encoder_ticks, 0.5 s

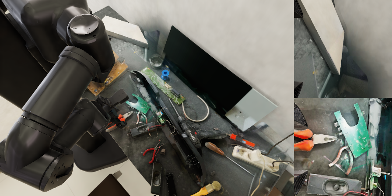R joints 83 -27 8 -142 -33 21 -36, 4 -225 86, 34 -6 -94, -16 -99 1, 77. L joints 57 12 4 -142 6 26 -1, 266 231 162, 80 -10 -59, -15 -99 -3, 105. Camera -115 -567 957, 30 35 -89, 75 -66 0
2989,1743,2139,431,1668,2290,1640,77,2701,2185,2089,427,2122,2344,2041,105

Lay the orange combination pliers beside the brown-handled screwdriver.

2976,1736,2200,474,1730,2268,1650,78,2701,2185,2089,427,2122,2344,2041,105
